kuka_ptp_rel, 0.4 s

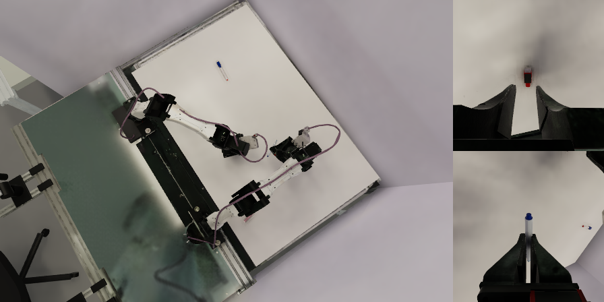R joints 3 130 112 -65 -39 -14, 431 -187 103, 8 64 -76, -36 73 58, 8. L joints -56 127 103 -50 -10 -30, 275 -73 49, 30 -12 -95, -40 -92 -1, 36. Camera 129 -266 1318, 10 15 -98, 84 -55 0

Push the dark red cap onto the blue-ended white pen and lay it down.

R: GRIP(0.0)
L: PTP_REL {A1 -0.02, A2 0.17, A3 0.36, A4 -0.15, A5 -0.01, A6 -0.02}
L: GRIP(36.2)
